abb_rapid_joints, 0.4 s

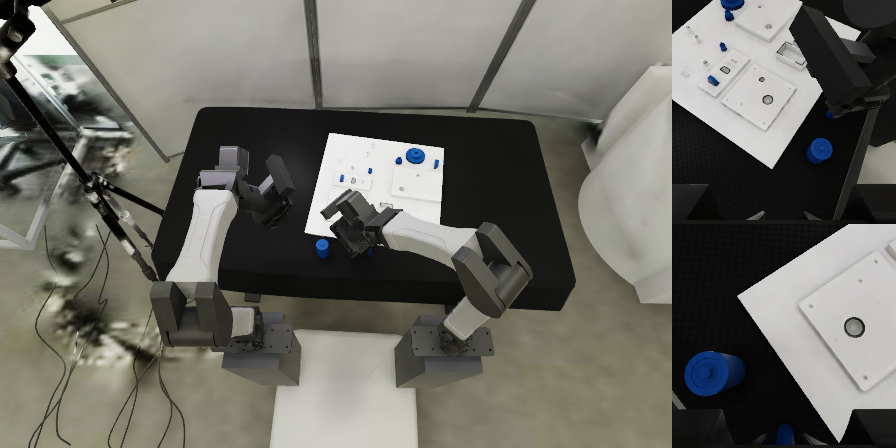R joints 46 92 54 -22 0 0, 239 -4 44, 35 36 -87, 71 -70 0, 28. L joints 0 75 65 -61 38 59, 259 178 168, 27 -61 -74, -91 -41 0, 30. Camera -175 28 955, 47 2 -88, 2 -100 -1
T_ROB_R: MoveAbsJ [45.7,92.3,53.9,-21.8,0.1,0.3], vmax, fine, tool0;
T_ROB_R: g_MoveTo 27.8;
T_ROB_L: MoveAbsJ [0.3,74.7,65.5,-61.1,37.5,59.3], vmax, fine, tool0;
T_ROB_L: g_MoveTo 30.3;

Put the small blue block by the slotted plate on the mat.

T_ROB_R: MoveAbsJ [41.2,90.5,61.1,-30.4,-0.6,-1.3], vmax, fine, tool0;
T_ROB_R: g_MoveTo 27.4;
T_ROB_L: g_MoveTo 29.8;
